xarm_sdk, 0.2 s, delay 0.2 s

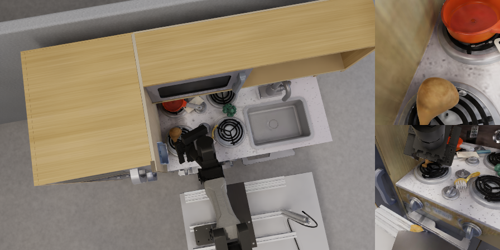R 343 72 64, 65 39 -66, 32 -92 -23, 74. Camera 233 85 1274, 16 -3 -99, -18 -98 0
arm.set_servo_cartesian([343.5, 72.3, 63.6, -161.0, -46.1, 5.2])
arm.set_gripper_position(850)

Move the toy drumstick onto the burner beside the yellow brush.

arm.set_servo_cartesian([381.0, 89.4, 57.3, -161.1, -48.2, 3.7])
